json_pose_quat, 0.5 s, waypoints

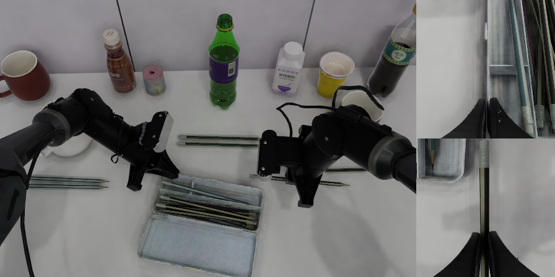R 343 -149 57, 16 13 -98, 98 -11 15, 6. L 372 81 28, -15 -65 -75, -98 21 2, 2. Camera 5 1 713, 55 1 -84, 0 -100 -1
{"right": {"position": [0.343, -0.149, 0.057], "rotation": [0.005, 0.738, 0.666, 0.104], "gripper": 0.006}, "left": {"position": [0.372, 0.081, 0.028], "rotation": [0.281, 0.591, -0.724, 0.218], "gripper": 0.002}}

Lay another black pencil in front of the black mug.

{"right": {"position": [0.357, -0.235, 0.052], "rotation": [0.036, 0.708, 0.692, 0.140], "gripper": 0.000}, "left": {"gripper": 0.000}}
